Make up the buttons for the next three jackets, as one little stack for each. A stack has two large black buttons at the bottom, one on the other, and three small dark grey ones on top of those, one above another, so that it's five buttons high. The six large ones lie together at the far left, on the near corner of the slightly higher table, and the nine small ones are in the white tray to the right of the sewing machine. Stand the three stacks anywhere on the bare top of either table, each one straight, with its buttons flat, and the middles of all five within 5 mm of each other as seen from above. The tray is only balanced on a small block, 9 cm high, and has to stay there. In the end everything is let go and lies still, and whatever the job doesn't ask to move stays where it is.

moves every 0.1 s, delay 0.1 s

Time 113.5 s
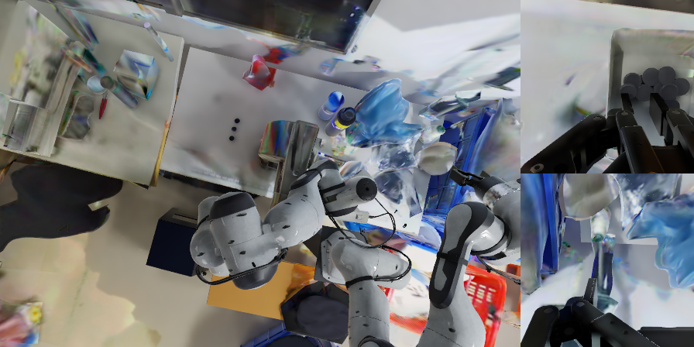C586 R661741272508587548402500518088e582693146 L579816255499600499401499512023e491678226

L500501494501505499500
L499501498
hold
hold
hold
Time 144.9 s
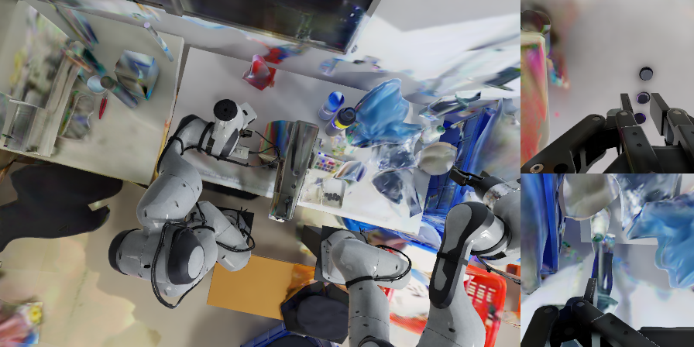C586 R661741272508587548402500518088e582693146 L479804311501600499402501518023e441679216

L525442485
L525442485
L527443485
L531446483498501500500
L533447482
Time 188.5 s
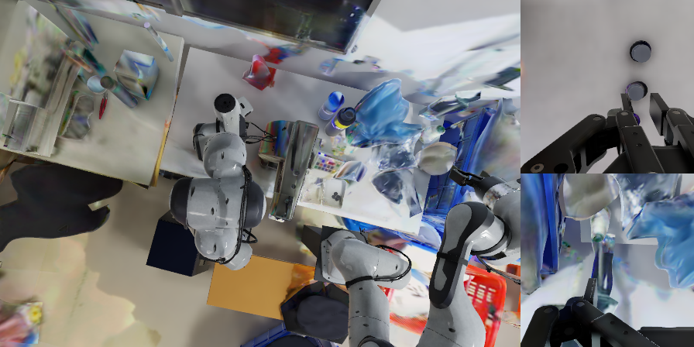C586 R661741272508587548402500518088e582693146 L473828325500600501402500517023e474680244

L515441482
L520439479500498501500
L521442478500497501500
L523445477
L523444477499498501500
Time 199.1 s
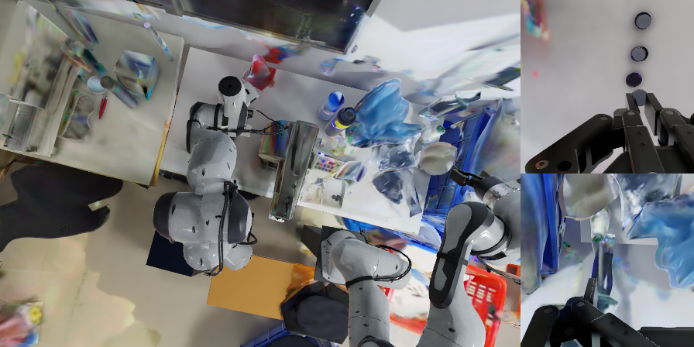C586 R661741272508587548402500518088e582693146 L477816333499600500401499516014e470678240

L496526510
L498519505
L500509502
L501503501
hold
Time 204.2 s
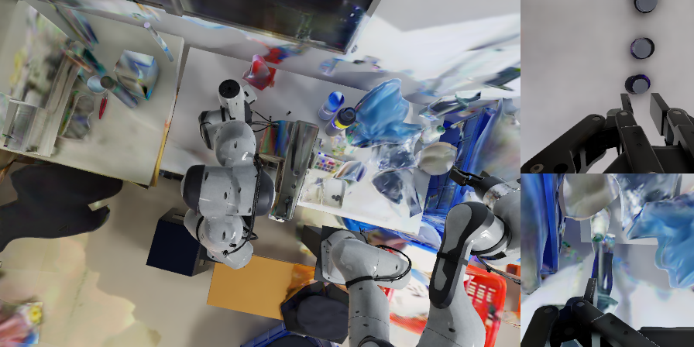C586 R661741272508587548402500518088e582693146 L477829336500600500403500522023e479683251

L512442478500515500500
L516439472500516500500
L518442471500515501500
L519445471500515501500
L520445472500515502500
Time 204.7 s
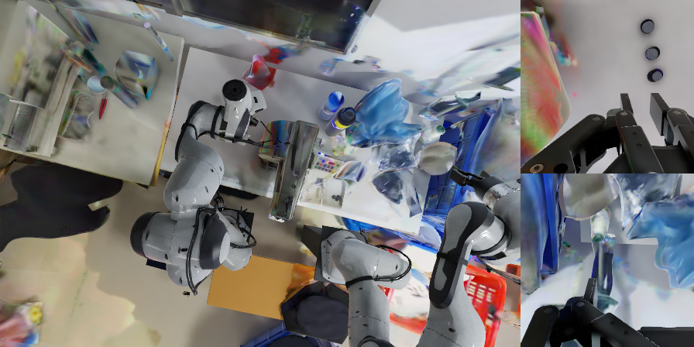C586 R661741272508587548402500518088e582693146 L485799323501600500413501549023e455676224

L518444471500515501500
L518444471500516501500
L522446471500516501500
L525447470500516501500
L533453469500516501500
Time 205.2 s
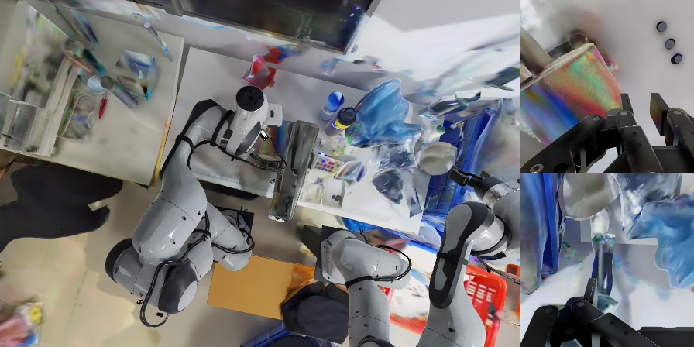C586 R661741272508587548402500518088e582693146 L497771308500600500431500573023e439681206

L538458468500515500500
L547469468500515501500e502499501
L551476469500516501500e509495506
L556487471500516501500
L558493474499515500500
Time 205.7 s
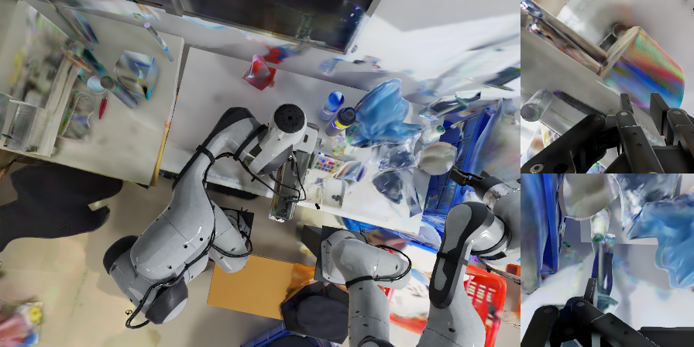C586 R661741272508587548402500518088e582693146 L520753291500600500456500590023e437682205

L560499475499515500500
L561500476500515500500
L561502474501516500500
L560504473500516500500
L556513471500515500500
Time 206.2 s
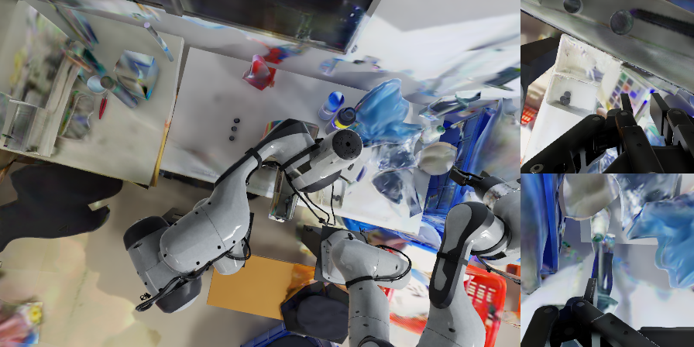C586 R661741272508587548402500518088e582693146 L550753276500600500485500599023e448677214

L554521470500515501500
L542536469500516500500
L532545469500516500500
L518555473500515499500
L512559474500515499500
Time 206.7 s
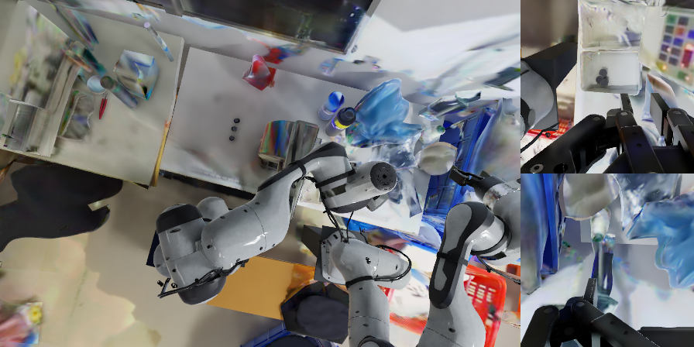C586 R661741272508587548402500518088e582693146 L572770260499600500515501599023e463675219

L508563481500516499500
L507565485500516500500
L505556492500512500500
L504546496500508499500
L503530500500504499500
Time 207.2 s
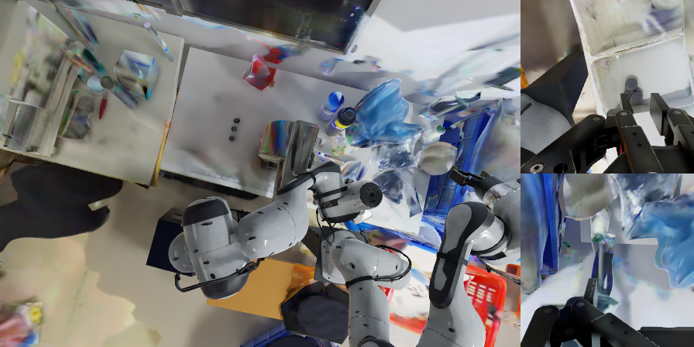C586 R661741272508587548402500518088e582693146 L575800251499600500540501592023e476675222

L501522500
L502510501
L502503501
hold
hold
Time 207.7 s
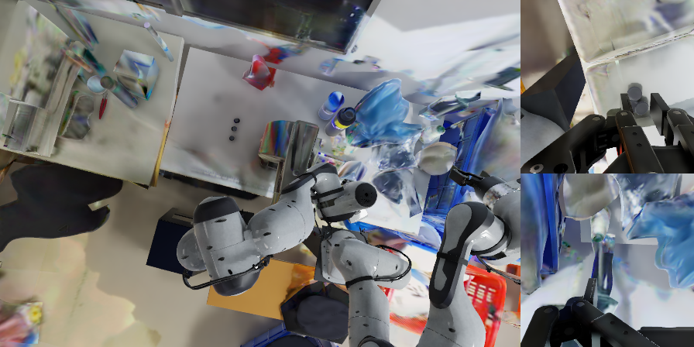C586 R661741272508587548402500518088e582693146 L575808251500600499542501591023e482676224

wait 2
L501506500
L500513500
L501518500
L501518500
L501512500
L501510500
L501507500
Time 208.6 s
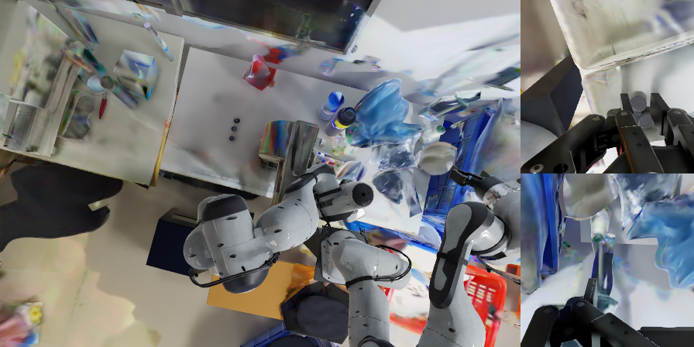C586 R661741272508587548402500518088e582693146 L575815251499600499542501591023e486677225

L501506500
L501503500
L500502500
hold
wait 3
L501501500500500500477
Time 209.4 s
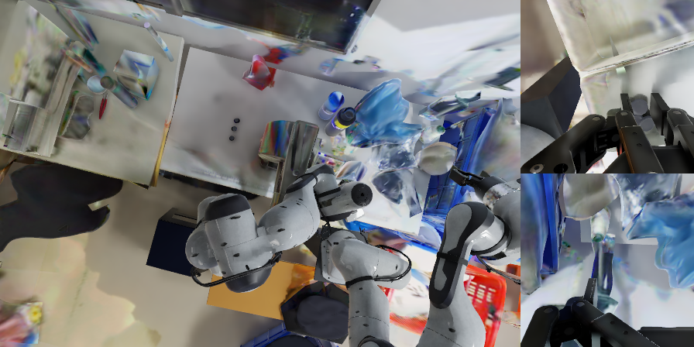C586 R661741272508587548402500518088e582693146 L575817251500600499542501591023e488677225

L501500500500500500477
L500498500500500500481
L500497499500500500487
L500491499500500500487
L500486500500500500487
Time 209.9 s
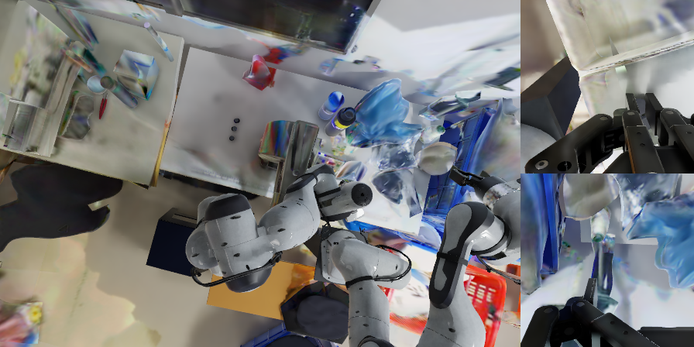C586 R661741272508587548402500518088e582693146 L575816251500600499542501591014e487677225

L499476500
L499470500
L499458501
L499452501
L498456501
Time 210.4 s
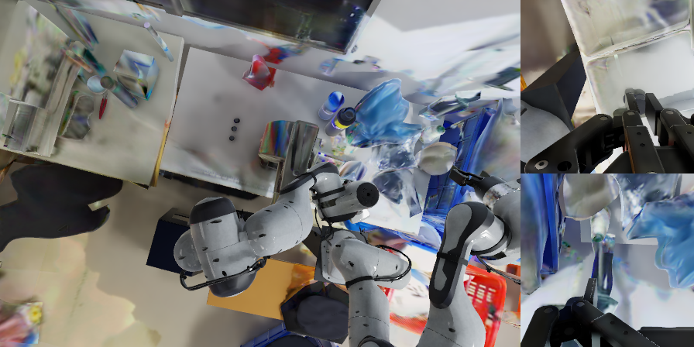C586 R661741272508587548402500518088e582693146 L576802251500600499542501591014e478676223

L498465501
L499478501
L499483501
L498491501
L498496501
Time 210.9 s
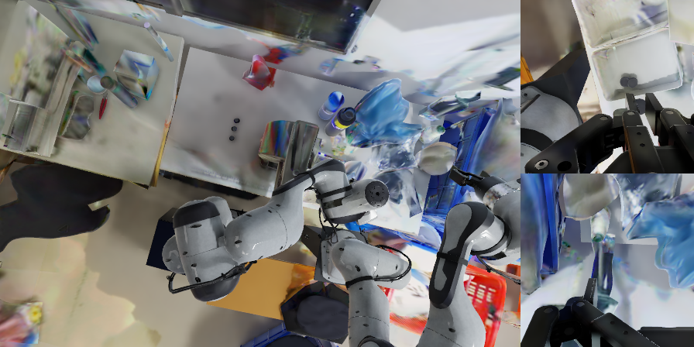C586 R661741272508587548402500518088e582693146 L576788251500600499542501591014e470675221

hold
hold
hold
hold
hold
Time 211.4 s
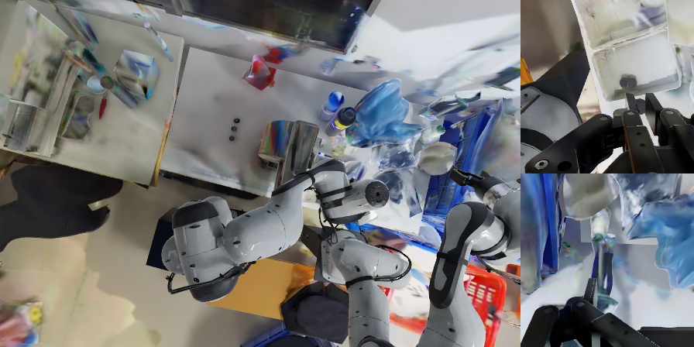C586 R661741272508587548402500518088e582693146 L575787251500600499542501591014e469675221

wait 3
L499493503
L498486507
L496473513500497500490
L494466517500493500490
L489455524500487500490
L484449528500483500490
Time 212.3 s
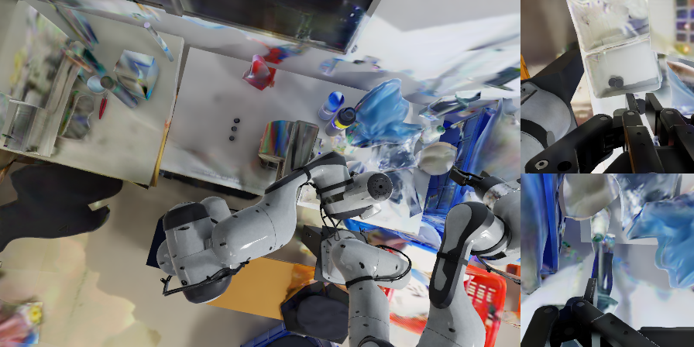C586 R661741272508587548402500518088e582693146 L573776257500600500534500594014e464675220

L473451532500481501490
L466458532500481501490
L457472532500482500490
L451479531500482500490
L444491529499482500490
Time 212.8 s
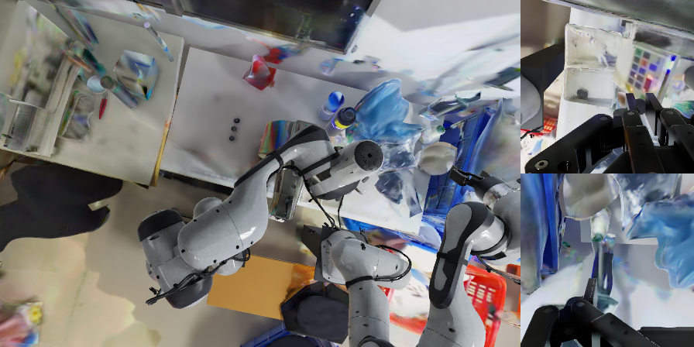C586 R661741272508587548402500518088e582693146 L556754274500600500500500600014e452676215

L444496527500482500490
L443501526500481500490
L443501525500482500490
L443504525500482499490
L444508526500482499490e491507479
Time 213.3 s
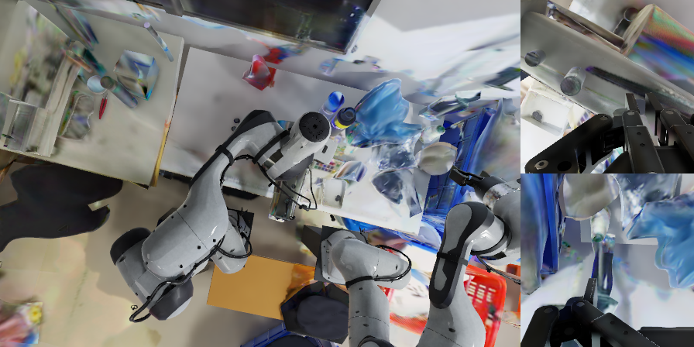C586 R661741272508587548402500518088e582693146 L526752289499600500465500594014e440680207

L447518527500482500490e498504482
L450525529500482500490
L458536528500482500490
L462542528500482499490
L469550527500482500490
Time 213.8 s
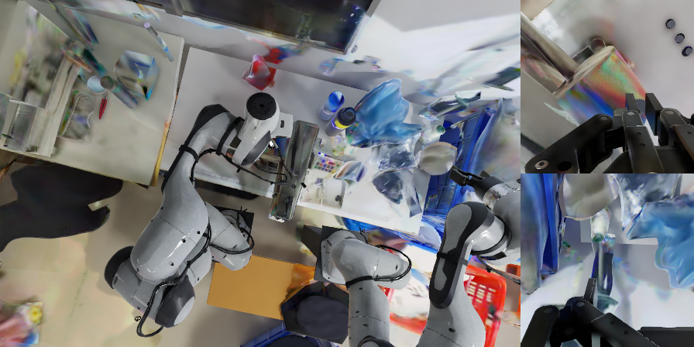C586 R661741272508587548402500518088e582693146 L499764302500600500435500576014e439682201

L473553526500481500490
L477556524501481500490
L477556524501482500490
L476556524500482500490
L477556525500482500490
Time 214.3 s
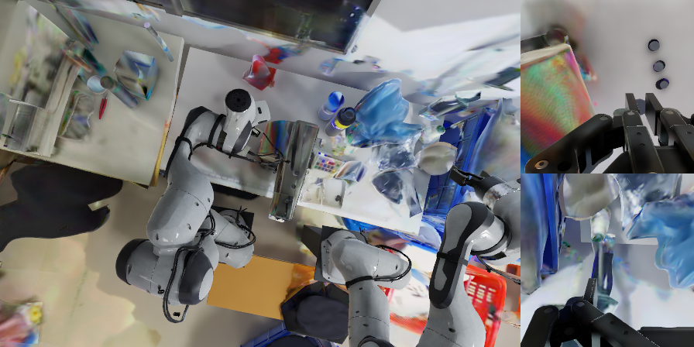C586 R661741272508587548402500518088e582693146 L485792314499600500413500549014e449677211

L479556525500481499490
L479557523501481499490
L483549519501486500490
L488541516500491500490
L496528510500496499490
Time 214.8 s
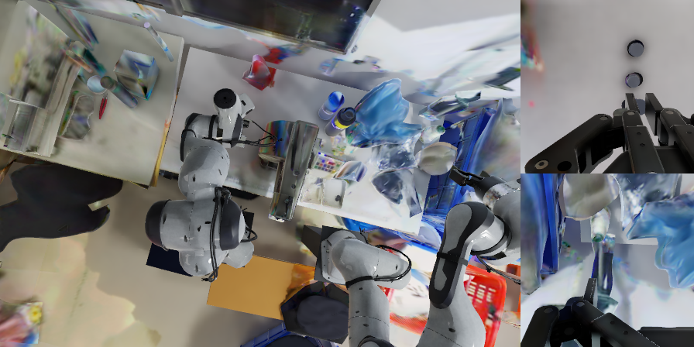C586 R661741272508587548402500518088e582693146 L474819324499600500402499520014e465676235

L496521506
L500510502
L500503501
hold
hold
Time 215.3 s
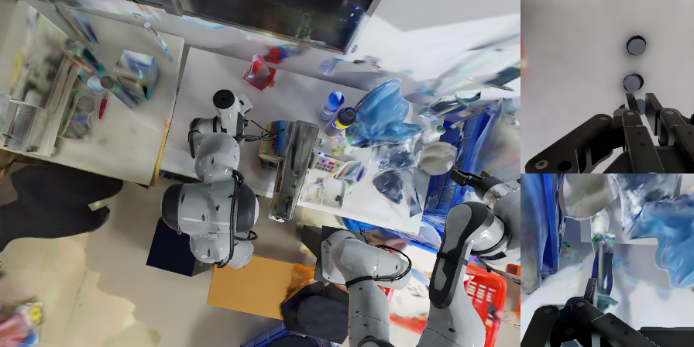C586 R661741272508587548402500518088e582693146 L473826326500600500402500518014e473679244

hold
L500504500
L500507499
L499516497
L499521497
L499519498
L500513500
